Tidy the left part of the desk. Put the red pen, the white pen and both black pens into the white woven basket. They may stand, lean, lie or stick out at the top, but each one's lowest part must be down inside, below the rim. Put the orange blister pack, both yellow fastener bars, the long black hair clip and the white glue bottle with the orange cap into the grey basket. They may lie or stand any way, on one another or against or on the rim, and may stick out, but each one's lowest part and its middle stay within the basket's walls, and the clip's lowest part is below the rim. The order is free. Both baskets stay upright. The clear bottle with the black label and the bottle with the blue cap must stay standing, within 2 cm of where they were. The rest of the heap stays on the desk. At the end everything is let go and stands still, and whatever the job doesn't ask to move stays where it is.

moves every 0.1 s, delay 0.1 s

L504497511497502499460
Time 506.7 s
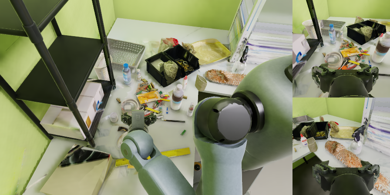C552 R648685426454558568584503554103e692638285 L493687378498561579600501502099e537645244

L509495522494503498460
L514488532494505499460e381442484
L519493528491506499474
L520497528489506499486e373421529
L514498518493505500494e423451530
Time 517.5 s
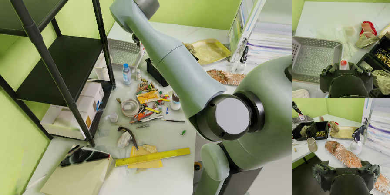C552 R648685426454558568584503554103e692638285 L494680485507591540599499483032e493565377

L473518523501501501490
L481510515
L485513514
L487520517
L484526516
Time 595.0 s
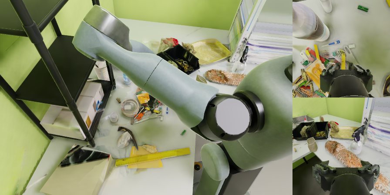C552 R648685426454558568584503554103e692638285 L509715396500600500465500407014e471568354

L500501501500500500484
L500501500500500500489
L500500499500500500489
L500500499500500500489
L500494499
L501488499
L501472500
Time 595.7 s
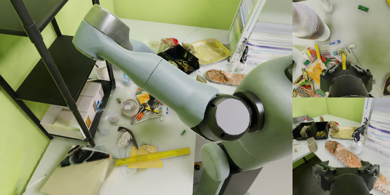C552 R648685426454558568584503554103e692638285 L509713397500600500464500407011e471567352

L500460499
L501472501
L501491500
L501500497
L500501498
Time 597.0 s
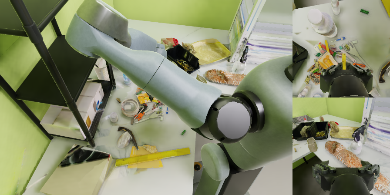C552 R648685426454558568584503554103e692638285 L507697405498600505467504406011e472559347

L487476540506498504490
L486472546507498505490
L486474545507498504490e504497504
L486480537506498503490e502500503
L487483534505498503490
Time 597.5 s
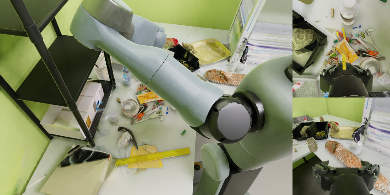C552 R648685426454558568584503554103e692638285 L500686425491599515469511406011e475556349

L492489520503499502490
L492490522503499501490
L489488528504499501490
L485485535505498502490
L491490521503499501490
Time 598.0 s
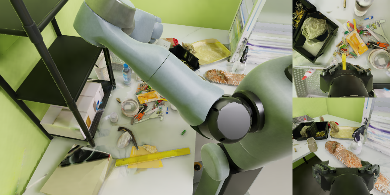C552 R648685426454558568584503554103e692638285 L495680438488597521471516406011e477556352

L490494521503499501490
L487494528504498501490
L483491535506498501490
L490494522504499501490
L488499522503498501490
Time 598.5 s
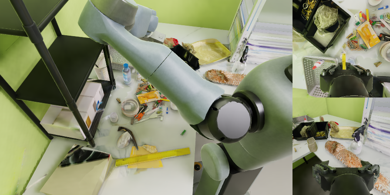C552 R648685426454558568584503554103e692638285 L489677449486596526473522406011e478557356

L486502529504498501490
L481502535505498500490e500516513
L488500521e499511507
L487504520503498500490
L485510526503498500490
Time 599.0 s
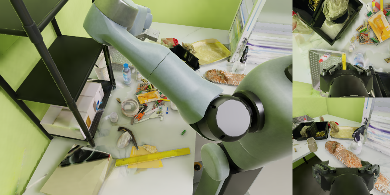C552 R648685426454558568584503554103e692638285 L482678461486594531475527407011e479562361

L482514531503498500490
L488507520
L488508519503499500490
L487514525504499499490
L483520527503498499490
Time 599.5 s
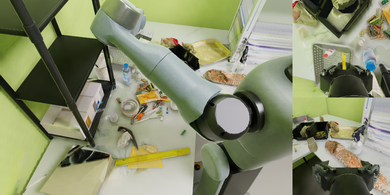C552 R648685426454558568584503554103e692638285 L475685472486593535477532408011e480569367

L489511517
L489510518503498500490
L488516524504499499490
L485523525503499499490
L489513515
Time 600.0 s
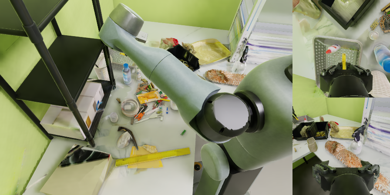C552 R648685426454558568584503554103e692638285 L469695482487591538480535409011e483580374

L490512517502498500490
L489518522503498499490
L487523521503498499490
L488515514
L492511511
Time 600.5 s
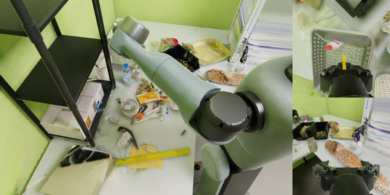C552 R648685426454558568584503554103e692638285 L464704490487590541483539409011e488592380

L496512510
L497515507
L498512506
L498508506502500500490
L499506505
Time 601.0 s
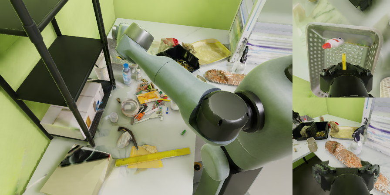C552 R648685426454558568584503554103e692638285 L462710492486590542483540410011e491599383

L499506503
L500505504
L500504505
L500504504
L500503504
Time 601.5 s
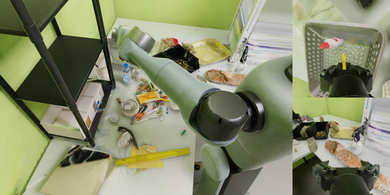C552 R648685426454558568584503554103e692638285 L461713493486590542482540410011e492602384

L501502503
L501500502
L501499502
L501499502
L501499502
L502499502
L502499501
hold
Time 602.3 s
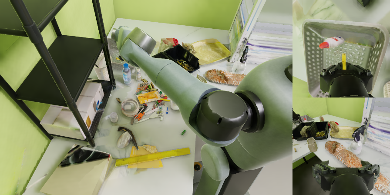C552 R648685426454558568584503554103e692638285 L462714494487590542482540410011e493603384

hold
hold
hold
L500499500500499500515
L500499500500499500515
L500499500500500500512
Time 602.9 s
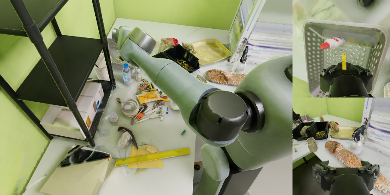C552 R648685426454558568584503554103e692638285 L462713494486589543483540410021e493603384

hold
hold
hold
hold
L502489495
L505479491
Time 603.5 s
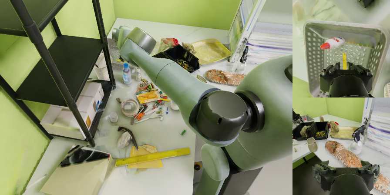C552 R648685426454558568584503554103e692638285 L462710493486589543483540410025e490597382

L518468483497500498500
L532466474494501496500
L535472475494501496500
L531480477495501497500
L529486477495501497500
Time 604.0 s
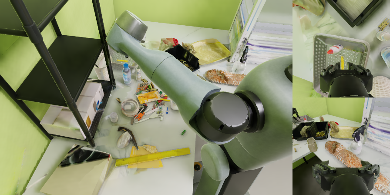C552 R648685426454558568584503554103e692638285 L473697483490593536485534407025e485583377

L518490485497500497500
L517492485497500497500
L521492478495500497500
L526489475495501497500
L518493484497501498500
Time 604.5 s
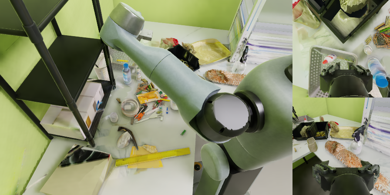C552 R648685426454558568584503554103e692638285 L484692472495596528487528405025e482576372

L517497482497500497500
L521499475496499496500
L525498471495500496500
L518499481497501497500
L517501481497501497500
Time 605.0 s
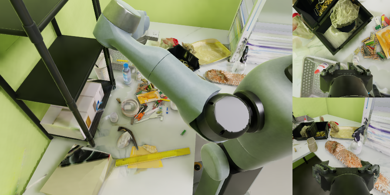C552 R648685426454558568584503554103e692638285 L494691461501598522488522403025e479571367

L519503475496500496500
L523503470495500496500
L515502480497500497500
L515503480497500497500e492504492
L518505474496500496500e491505490
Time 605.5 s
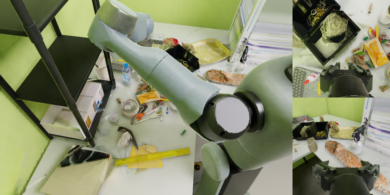C552 R648685426454558568584503554103e692638285 L501691451506598516490517402025e477570363

L523508469495501496500
L516506479497500497500
L515505480497500497500
L517506475496500496500
L521508470495501496500
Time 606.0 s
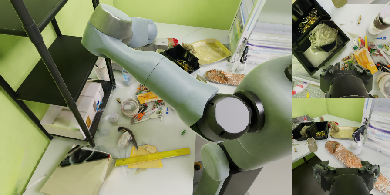C552 R648685426454558568584503554103e692638285 L512695436513599509490510401025e473571359

L514506479497500497500
L514507479497500497500
L516510475496500496500
L519512471496500496500
L513509479497500497500
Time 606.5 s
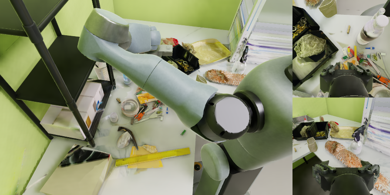C552 R648685426454558568584503554103e692638285 L519698426519598504490506401025e472573357

L511509483497500498500
L509510486498500498500
L509511485498500498500
L507509488498500498500
L506507491
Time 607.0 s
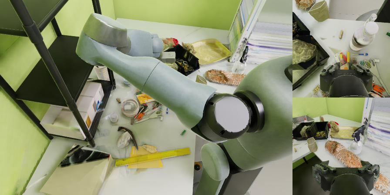C552 R648685426454558568584503554103e692638285 L524702419522597500490502401025e470575356

L504506493499500499500
L504505493498500499500
L503504494
L503504495e497506497
L503504495499499499500e497507497
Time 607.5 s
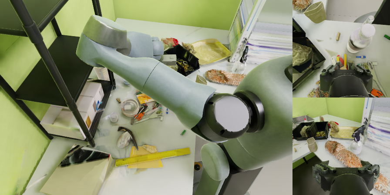C552 R648685426454558568584503554103e692638285 L525704416523597498490501400025e470576356

L503504494
L502502497
L501502499
hold
hold
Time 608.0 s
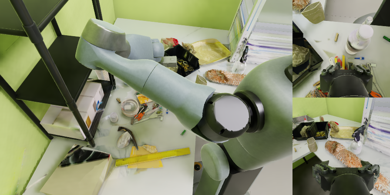C552 R648685426454558568584503554103e692638285 L526705415524597498491500400025e469578356

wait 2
L504509499500500500494
L507515498500501500494
L507516497499501500495
L505512499
L503509500
L503508500
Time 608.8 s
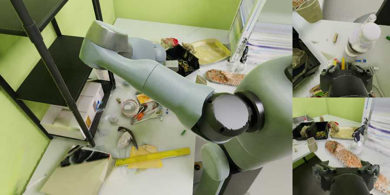C552 R648685426454558568584503554103e692638285 L529712414525597497490499400019e470581358

L502507500
L502506500
L501506500
L501506500
L501506500
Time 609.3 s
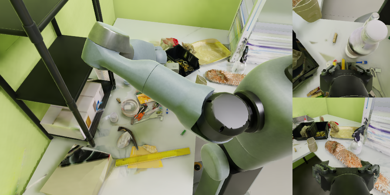C552 R648685426454558568584503554103e692638285 L530715414525597497491499400019e471583360

L501504501
hold
hold
hold
hold
L499501500501501500480
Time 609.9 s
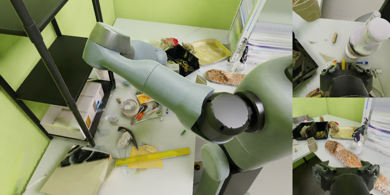C552 R648685426454558568584503554103e692638285 L530716414524597497490500400015e471583360

L499501500500500500480
L501501499500500500489
L500501499500500500492
L500501499500500500492
L500500499500500500492
L498495500
L495490500
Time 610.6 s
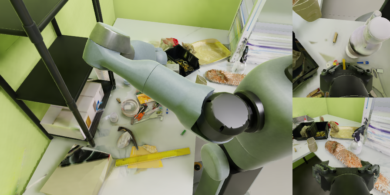C552 R648685426454558568584503554103e692638285 L530716414524597497490500400008e471582359

L489473502
L485459503
L491471505
L498491502
L502500498
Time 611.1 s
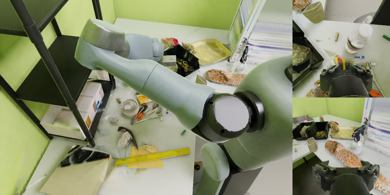C552 R648685426454558568584503554103e692638285 L525704415524597498490500400008e469577354

hold
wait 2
L495493509501498500492
L490486518502495501492
L485481528503493502492
L484481531504492502492
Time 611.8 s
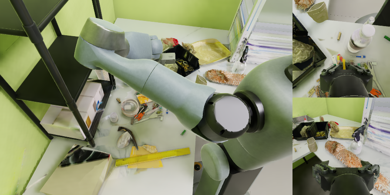C552 R648685426454558568584503554103e692638285 L523700420524597500496501400008e469576354

L484481532504492503492
L490487522502495502492
L489489523503495502492
L483489527503493502492
L481486533504492502492
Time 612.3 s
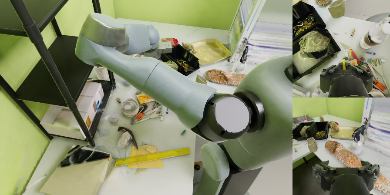C552 R648685426454558568584503554103e692638285 L516694432520598508507506400008e470574355

L486489524503494502492
L485493522503494502492
L481494526503493502492
L476493532504492502492
L483495522502494501492
